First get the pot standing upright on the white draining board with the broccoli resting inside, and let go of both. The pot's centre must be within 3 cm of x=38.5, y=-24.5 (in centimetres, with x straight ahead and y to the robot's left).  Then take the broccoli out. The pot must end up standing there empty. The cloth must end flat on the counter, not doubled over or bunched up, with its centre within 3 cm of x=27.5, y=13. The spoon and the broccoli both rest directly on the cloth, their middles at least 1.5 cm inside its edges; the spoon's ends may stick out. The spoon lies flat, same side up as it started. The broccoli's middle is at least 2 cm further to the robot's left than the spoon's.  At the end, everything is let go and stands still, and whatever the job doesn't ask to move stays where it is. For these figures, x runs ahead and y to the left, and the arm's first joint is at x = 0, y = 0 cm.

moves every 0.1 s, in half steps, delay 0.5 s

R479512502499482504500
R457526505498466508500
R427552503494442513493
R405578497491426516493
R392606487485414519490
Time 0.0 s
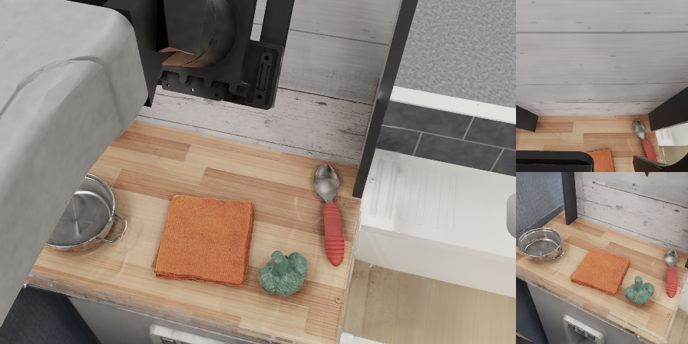C555 R493598343521571568596499472073

R383618482485410519500
R389622482483414518490
R393630481480418519500
R397626482483416518491
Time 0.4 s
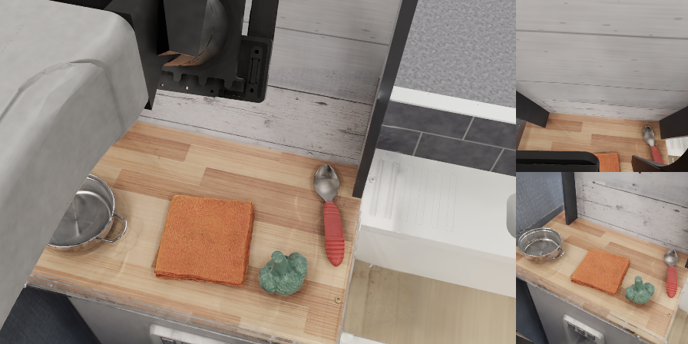C555 R488599344509570571599502486066

R399616483489414518500
R430606475478446513494
R460600464465480505500
R485576465469498500500
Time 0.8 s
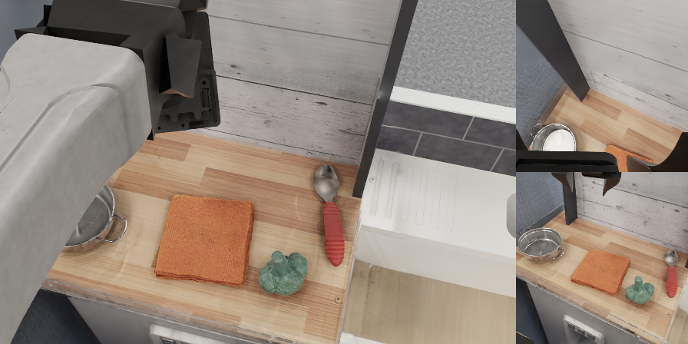C555 R473613343476574563596510525054

R494556467477502500500
R500544471482502499500
R499542473484502500500
R501540473484502500500
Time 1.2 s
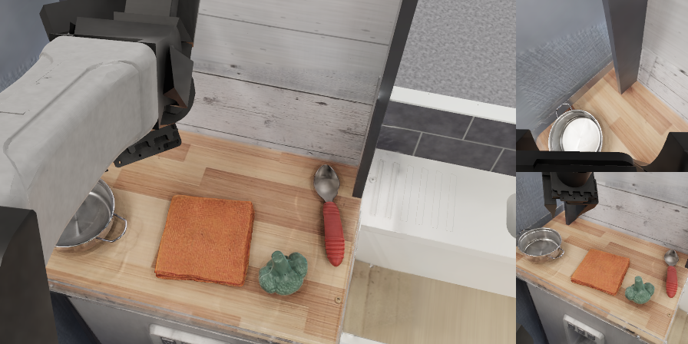C555 R460627342452576544582520554046

R501540473484502500500
R501536475484502500500
R500524484490502499500
R501510490
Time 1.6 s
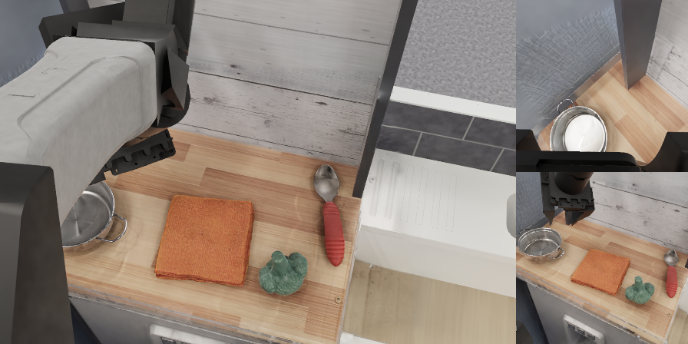C555 R459630341451577540581522555045

R499502496
hold
hold
hold
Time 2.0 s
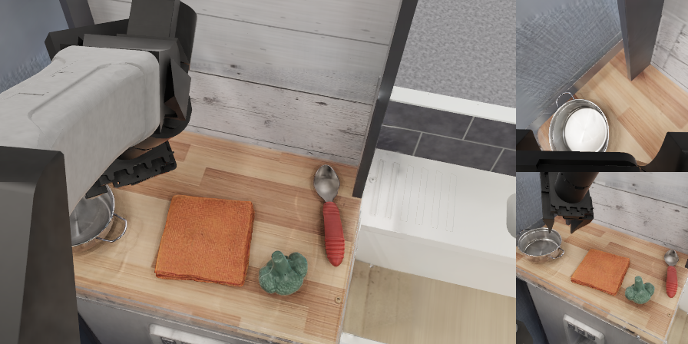C555 R459635338451579536581525553045

R492510531506504500500
R484524560515508500500
R478536566513506499500
R478542558511504499500
R486534544508502500500
R490526537508502500500
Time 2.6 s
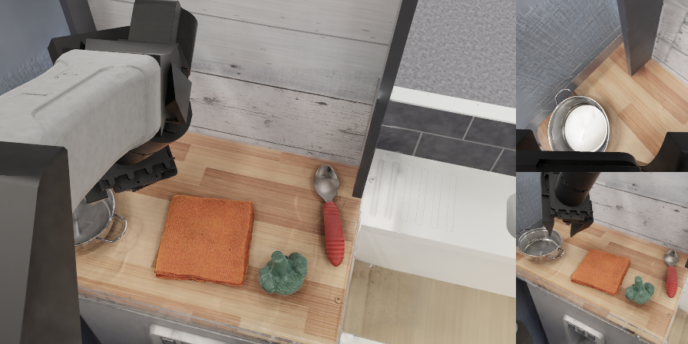C555 R459636337452580535581526552045

R494522515502500501500
R493524494494496500500
R495518488494496500500
R496512491
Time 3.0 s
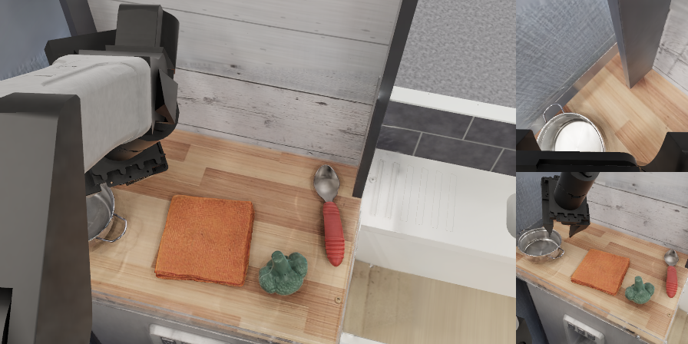C555 R455642344452580537582525551045

R498508493
R500506494
R500506494
R500506494
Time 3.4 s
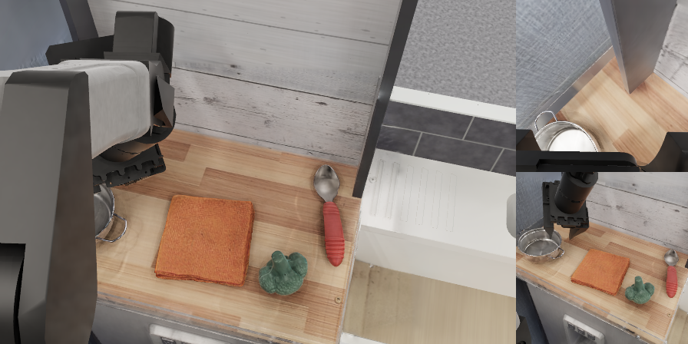C555 R454645345452580537582525551045

R500506494
R499504496
R499504496
hold
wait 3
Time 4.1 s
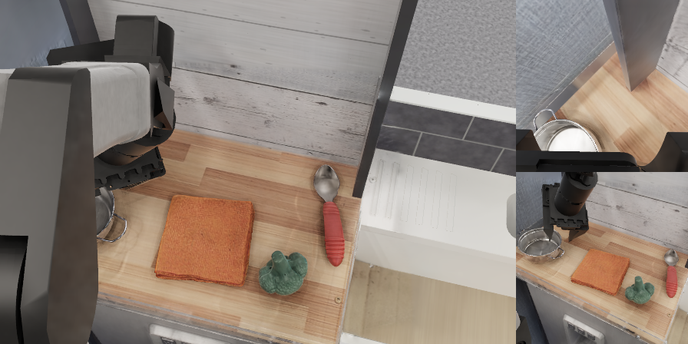C555 R454646345452580536582526551045

R499498498500500500460
R499498498500500500460
R498498499500500500469
R498498499500500500490
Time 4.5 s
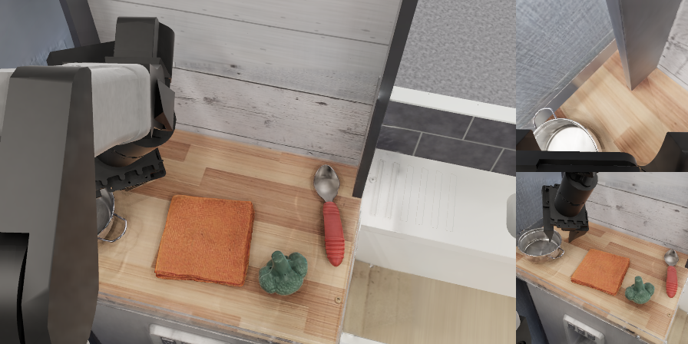C555 R454646345452580536582526552045

hold
hold
hold
R500466500
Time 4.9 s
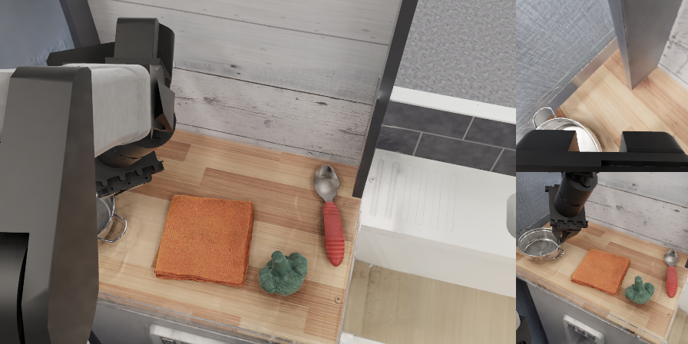C555 R454647344452580535582526552006

R502434499502500501497
R514396481496498501497
R525358476494498500497
R561368482500522500497
R595400478502546501497
R632446466504566501497
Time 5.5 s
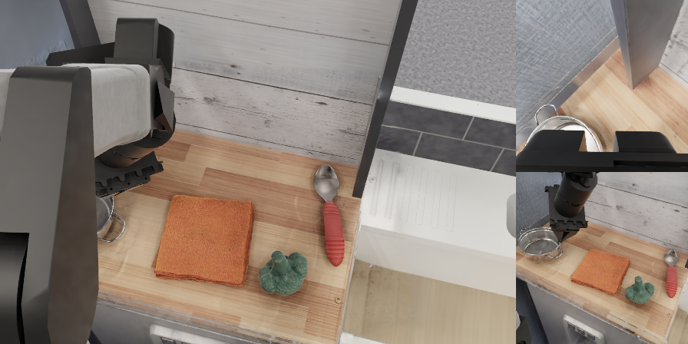C555 R454646343452581534581527551002

R649472464504574501497
R659488457504578499497
R664490456507576496497
R666488456508572494497
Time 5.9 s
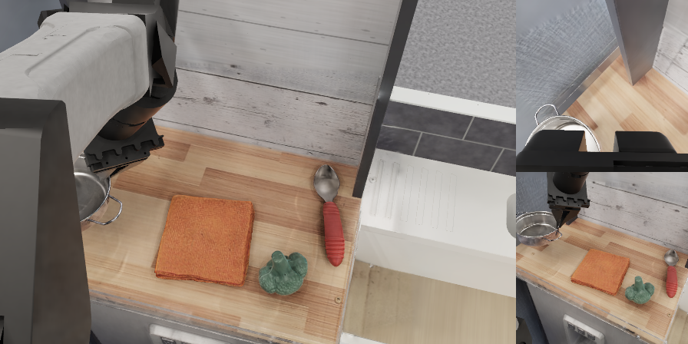C555 R459631341454582533583528548002

R667486459511568491497
R658486460511534491497
R652486461513500491497
R654484470512482495497
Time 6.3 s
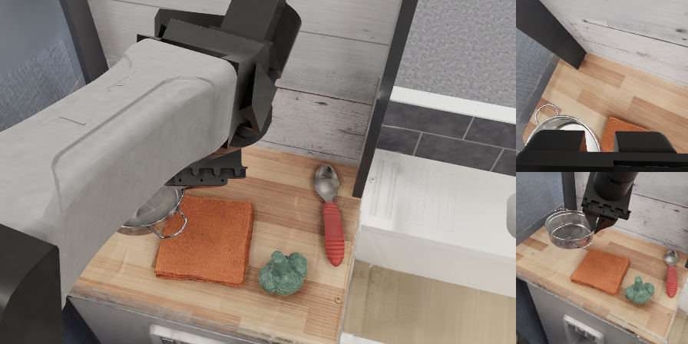C555 R482628334469582548595529513002

R654478474511478497497
R655478480509486498497
R654482484508492500497
R655498516506502502497
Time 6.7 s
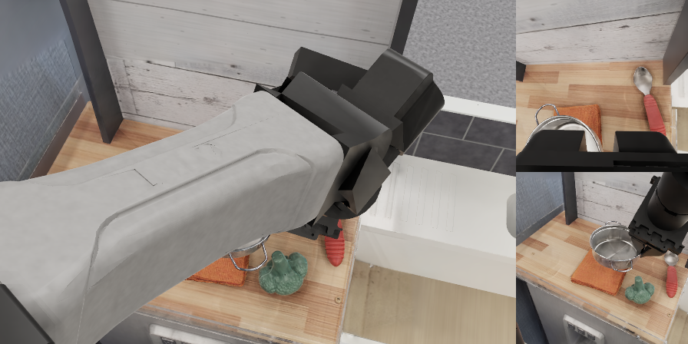C555 R510629323487582555594528481002

R659512542504510501497
R638532588505514495497
R617544617507518491497
R589550614510516486497
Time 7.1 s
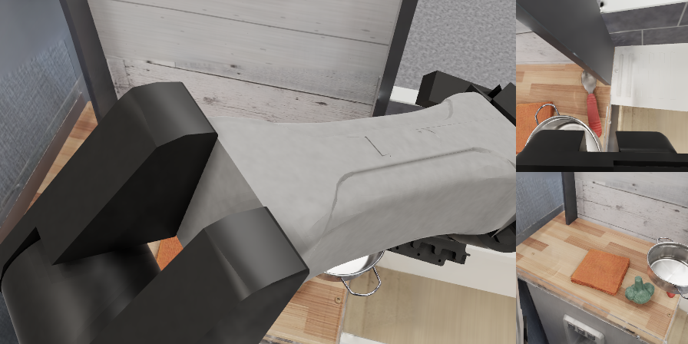C555 R534629319484582556594529484002

R586550602515512477497
R555538555509508484497
R532528521503504490497
R528512504502504494497
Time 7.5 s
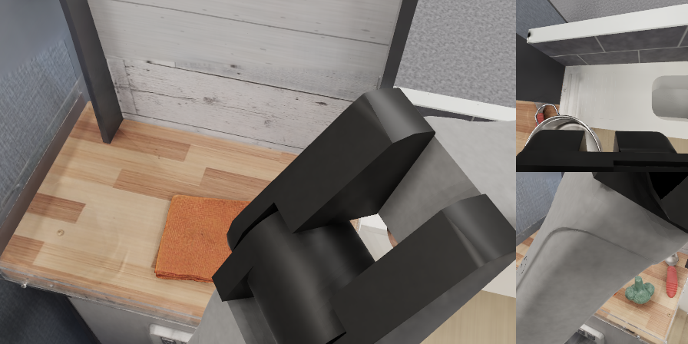C555 R559635325486581557594530481002

R527504501502504494497
R526504503502504494497
R526502503502504494497
R526500503502504492497
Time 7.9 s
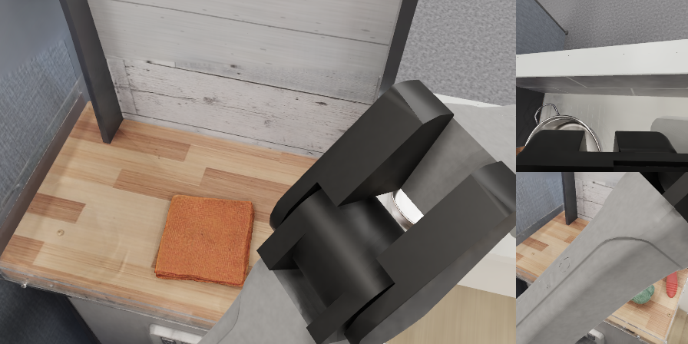C555 R562645339487580558594529481002

R526498503502504492497
R526498503502504492497
R524496503502504492497
R522494502504504495497
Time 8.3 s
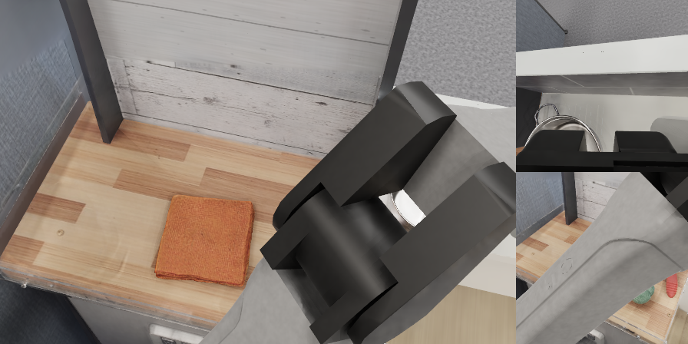C555 R562646339487580558594529481002

R515494500
R508496500
hold
R495502503
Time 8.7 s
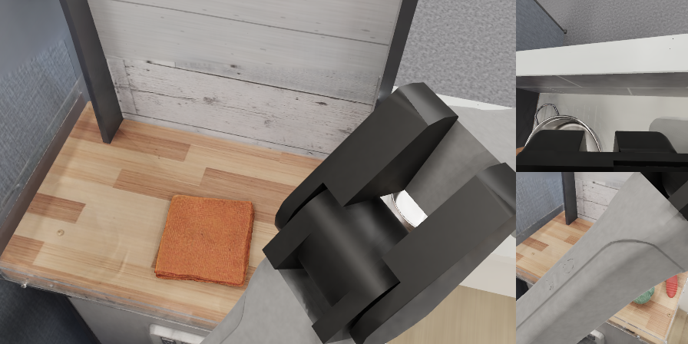C555 R563646339487581558594528481002

R495502503
R496502501
R496502501
R496502501
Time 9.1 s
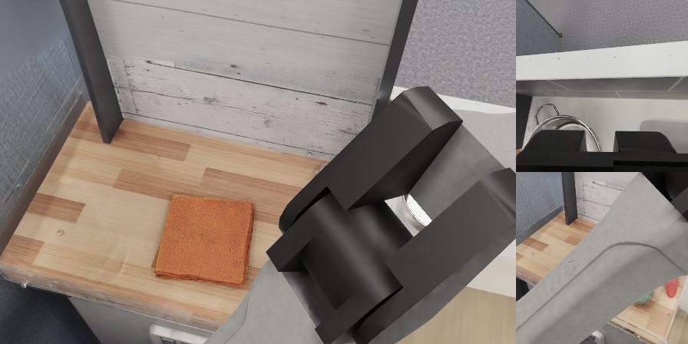C555 R566646339491580559594526480002

R496502501
R496502501
R496502501
R496502501
R496502501500498500531
R496502501500498500531
R496500499500500500525
R498502499
hold
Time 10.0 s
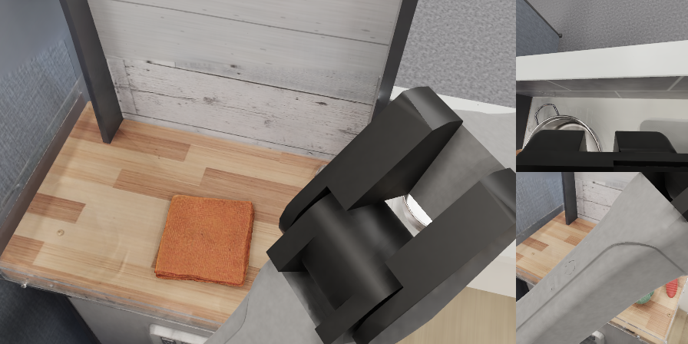C555 R566646339491580559594526479002

hold
R496502499
R497502497
R497500497
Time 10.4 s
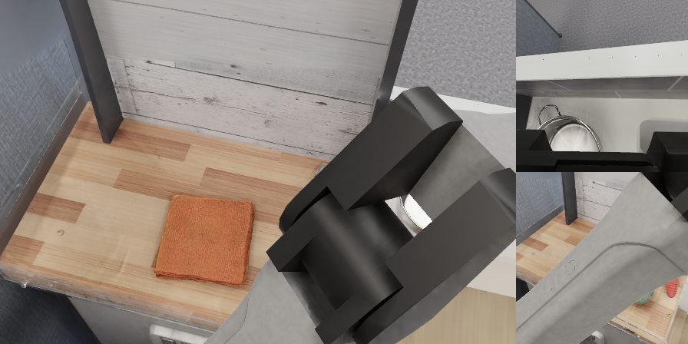C555 R566646339491580559594526479035

R501462496
R505426495501500496500
R492398483499500498500
R483378470
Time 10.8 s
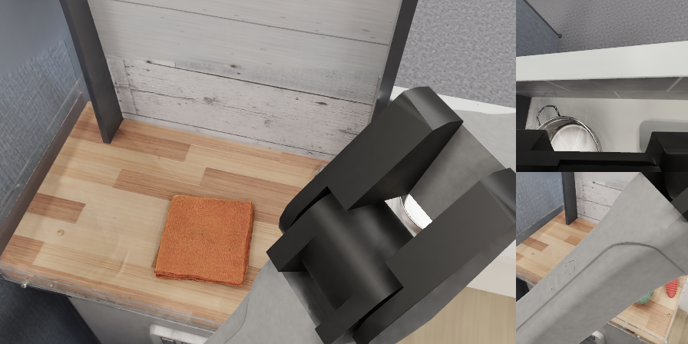C555 R566646339491580559594526479033

R457396453500504485500
R444408441502510471500
R422430435501514467500
R430448445500518463500
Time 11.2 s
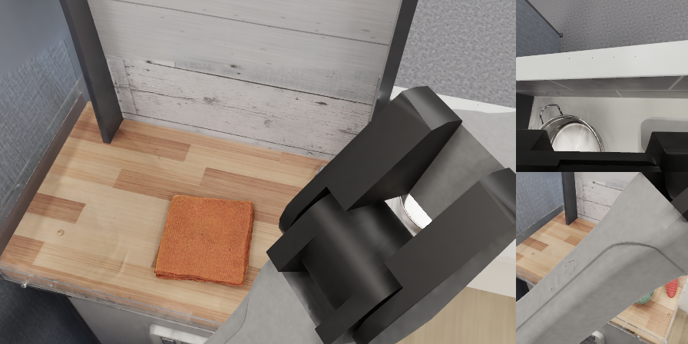C555 R567643339491580559594526479033

R423464456498524462500
R408474458493530465500
R388476461491530471505
R384476462493530473505
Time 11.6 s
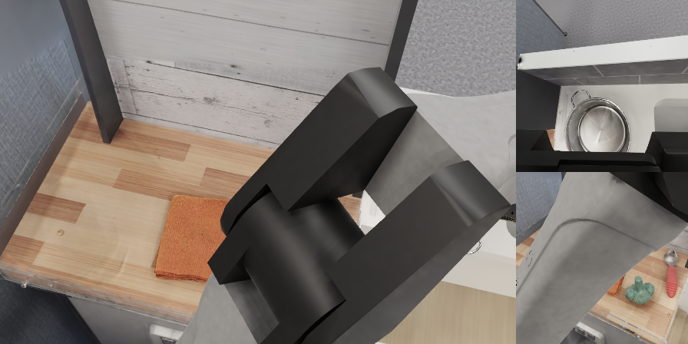C555 R553633330493581558594524477033

R393482450488542476507
R399492437482554481500
R407492460492522485500
R409492483498486491500
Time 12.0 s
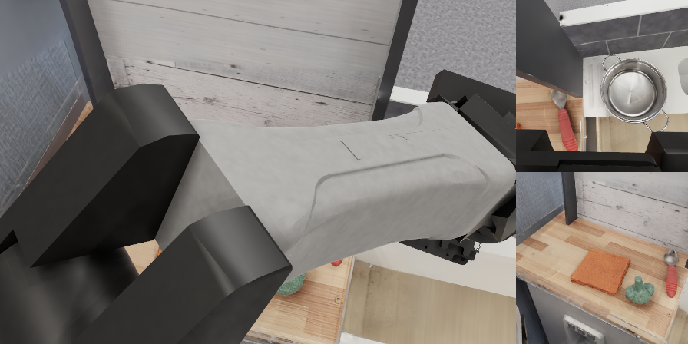C555 R535632321506584554594514468034

R442494490499480496500
R468498487496488499500
R488502482494498500500
R493502481494498500500
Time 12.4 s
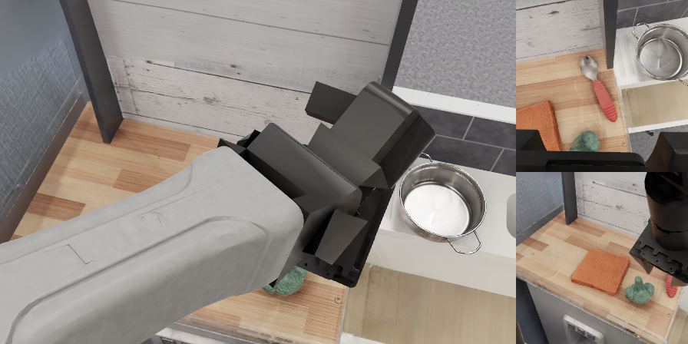C555 R511631315521585548590502457040

R493500481
R493500481
R494500484
R497500489
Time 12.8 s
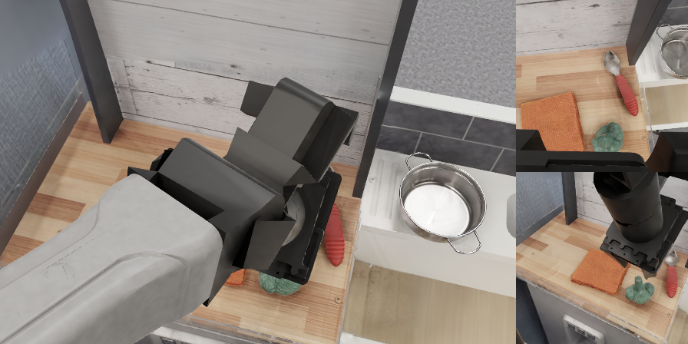C555 R504630316519584551593501464040

R500500492
R501500496
hold
hold
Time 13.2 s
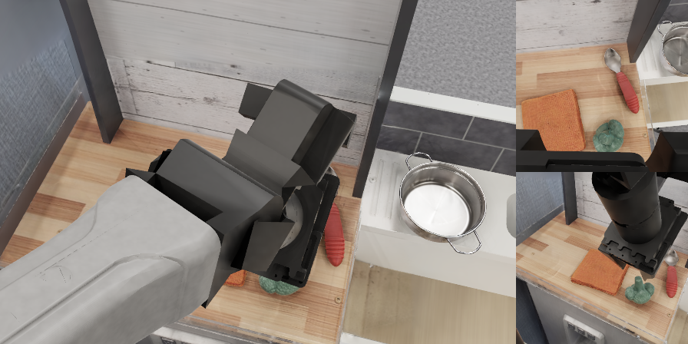C555 R503630315518585550593501464040

hold
hold
hold
hold
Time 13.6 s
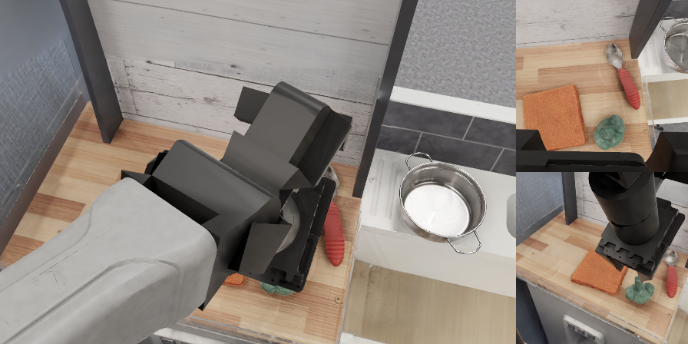C555 R503630314517585549594501465040

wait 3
R520506526508502494500
R538514552515502490500
R538528558513504489500
R533540555510502494500
R521536543507502496500
R517528538507502496500
R503528519502502501500
R491532504494500507500
R488526499493502509500
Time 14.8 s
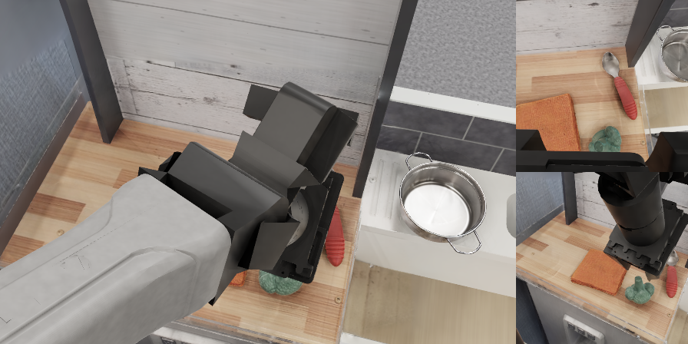C555 R507634318520584551594499465040

R489520501496502507500
R491516504496502505500
R491516504
R491516504
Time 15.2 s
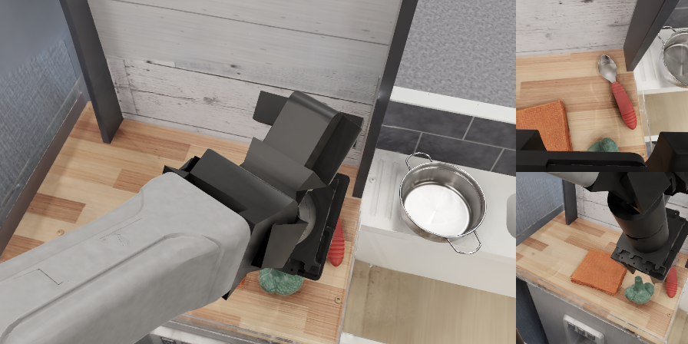C555 R508637320521583552594499465040

R491514504
R493512502
R496506501
hold
hold
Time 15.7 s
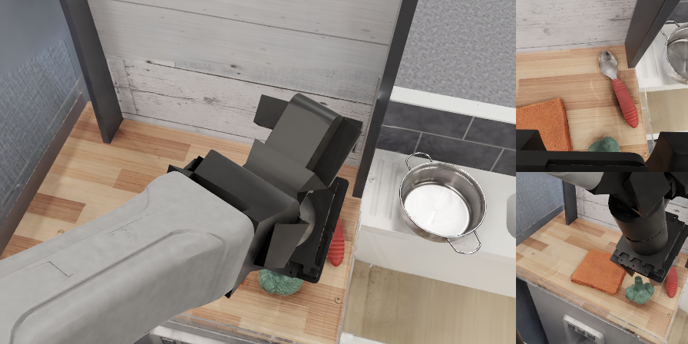C555 R508639320520584550593499465040

R503500505
R503500503
R503498503
R501498502
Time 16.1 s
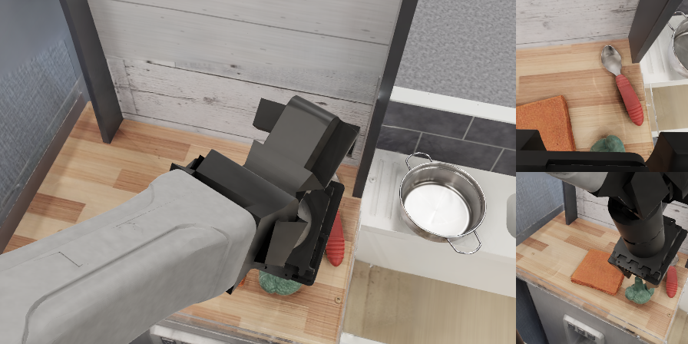C555 R506640319518586549593501464040

hold
R501498502502498499460
R500498500501498498460
R500498500500498500473
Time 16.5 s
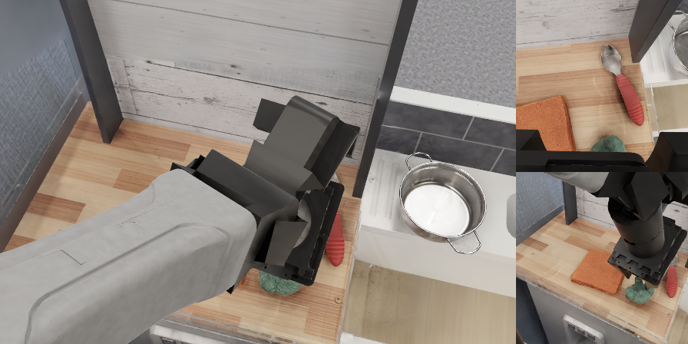C555 R506641319518586549593501464040

R497500495499498502488
R495500496499498502488
R495502495498498501488
R494472492500498500490
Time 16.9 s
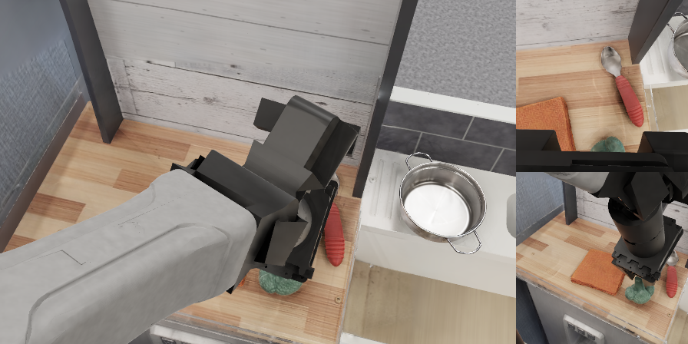C555 R507640320520585550593500463012

R494444490
R505412483497494503490
R524386482495490505490
R573396491501482502490
R606428492501474502490
